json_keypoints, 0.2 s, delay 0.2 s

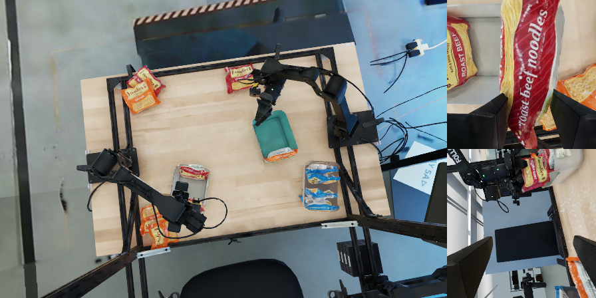R 63 -99 189, -82 57 -6, -2 -13 -99, 80. L -202 239 135, 4 4 -100, -95 31 -3, 35. Camera -209 74 1448, 15 -2 -99, -15 -99 0
{"right": {"points": [161.0, -167.8, 196.6, 63.9, -92.3, 238.6, 62.3, -105.3, 139.6]}, "left": {"points": [-207.3, 234.5, 254.3, -227.9, 247.4, 133.7, -176.1, 230.4, 135.4]}}

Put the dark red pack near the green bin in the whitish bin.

{"right": {"points": [161.0, -167.6, 196.8, 63.8, -92.2, 238.8, 62.2, -105.1, 139.9]}, "left": {"points": [-207.0, 234.3, 229.7, -212.1, 241.9, 109.6, -193.0, 235.7, 110.1]}}
